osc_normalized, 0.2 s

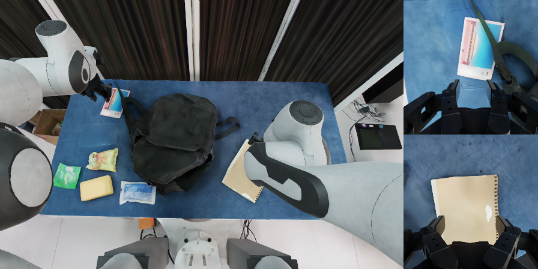R 395 -225 105, -1 0 -100, -59 -80 1, 75. L 610 385 117, 0 6 -100, -2 -100 -6, 40. Camera 181 -2 840, 37 0 -93, 1 -100 1

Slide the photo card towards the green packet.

[0.004, 0.004, -0.021, -0.002, -0.002, 0.015, -0.76, 0.029, 0.015, -0.017, 0.002, -0.003, 0.038, 0.07]
